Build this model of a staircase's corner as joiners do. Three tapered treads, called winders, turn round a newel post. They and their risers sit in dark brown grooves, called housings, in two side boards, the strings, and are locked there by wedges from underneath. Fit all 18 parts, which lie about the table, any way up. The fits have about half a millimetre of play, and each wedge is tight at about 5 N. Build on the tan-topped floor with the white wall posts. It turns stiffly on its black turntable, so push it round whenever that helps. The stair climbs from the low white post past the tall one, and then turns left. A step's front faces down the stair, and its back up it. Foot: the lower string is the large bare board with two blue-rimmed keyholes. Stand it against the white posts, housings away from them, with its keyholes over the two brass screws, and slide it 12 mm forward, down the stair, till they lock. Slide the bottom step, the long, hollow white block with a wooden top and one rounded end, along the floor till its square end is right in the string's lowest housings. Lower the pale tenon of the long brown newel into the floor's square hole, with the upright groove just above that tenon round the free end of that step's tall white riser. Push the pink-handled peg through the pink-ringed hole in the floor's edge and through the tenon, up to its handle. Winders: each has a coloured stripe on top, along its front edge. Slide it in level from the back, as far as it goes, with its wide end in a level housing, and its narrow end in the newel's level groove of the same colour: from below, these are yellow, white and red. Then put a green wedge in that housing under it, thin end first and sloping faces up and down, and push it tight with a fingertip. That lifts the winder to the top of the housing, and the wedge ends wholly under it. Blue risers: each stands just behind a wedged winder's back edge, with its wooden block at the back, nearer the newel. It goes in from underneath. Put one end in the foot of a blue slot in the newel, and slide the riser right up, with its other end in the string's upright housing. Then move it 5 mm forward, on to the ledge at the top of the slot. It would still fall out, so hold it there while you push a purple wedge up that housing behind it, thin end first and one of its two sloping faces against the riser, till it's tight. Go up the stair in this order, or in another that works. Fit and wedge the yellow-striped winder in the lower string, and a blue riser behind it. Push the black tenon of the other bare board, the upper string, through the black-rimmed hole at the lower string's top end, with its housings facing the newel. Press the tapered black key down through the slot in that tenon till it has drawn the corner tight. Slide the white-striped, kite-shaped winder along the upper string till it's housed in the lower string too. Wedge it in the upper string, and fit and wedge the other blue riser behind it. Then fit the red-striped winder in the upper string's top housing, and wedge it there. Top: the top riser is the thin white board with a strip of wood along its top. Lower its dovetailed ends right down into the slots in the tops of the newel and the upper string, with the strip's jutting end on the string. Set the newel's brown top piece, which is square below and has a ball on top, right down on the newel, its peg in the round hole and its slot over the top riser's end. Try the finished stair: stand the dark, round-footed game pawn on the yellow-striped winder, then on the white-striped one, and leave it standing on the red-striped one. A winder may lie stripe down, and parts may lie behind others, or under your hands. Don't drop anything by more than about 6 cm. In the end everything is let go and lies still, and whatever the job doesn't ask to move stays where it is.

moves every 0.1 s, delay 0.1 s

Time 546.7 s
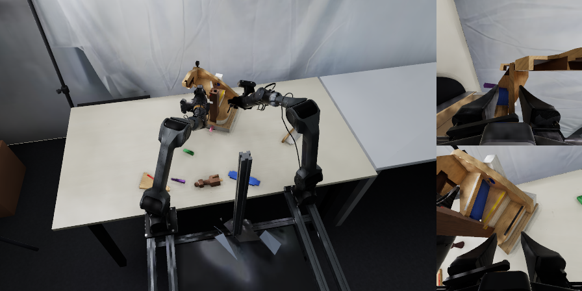C552 R520755510454571553589535531046 L478749529500502600500400502037

L498500487500499496500
L499501486500499496500
L498502486500499496500
L498502486500499496500
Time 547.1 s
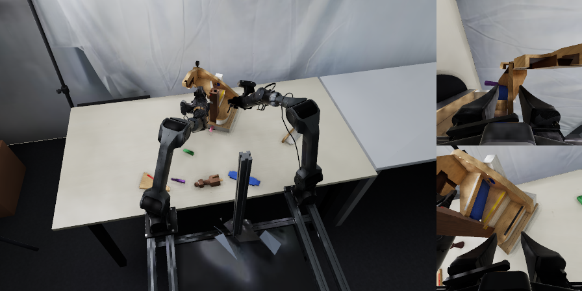C552 R520755510454571553589535531046 L478748527500502600501400502037

L498501486500499496500
L498501489500499496500
L497501492500499496500
L497501494500499496500
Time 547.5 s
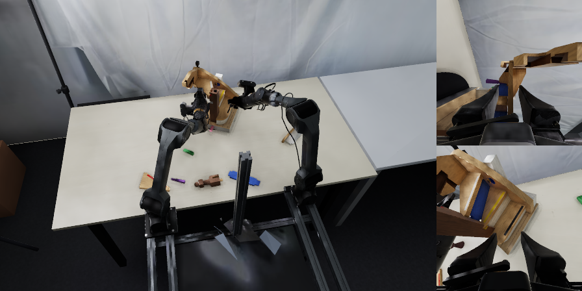C552 R520755510454571553589535531046 L478748524500502600500400502037

L497502495500499497500
L497502495500499497500
L497502495500499497500
L497502495500499497500
L497502495500499497500
L497502495500499497500
L498501496500499497500
